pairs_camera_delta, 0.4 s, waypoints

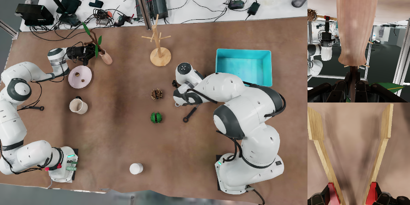R 197 -82 1284, 14 23 96, 91 35 -22, 75. L -369 -359 1298, 97 -7 -23, 2 -93 36, 14. Camera 1247, -14 -27 -95

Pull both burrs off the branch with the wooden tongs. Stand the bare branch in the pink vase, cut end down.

R: position x=+4 y=+1 z=+7 rotation rx=-1.2 ry=+1.2 rz=-0.4 grip=-1 | L: position x=+2 y=+8 z=+14 rotation rx=+1.4 ry=-0.7 rz=+0.9 grip=-14
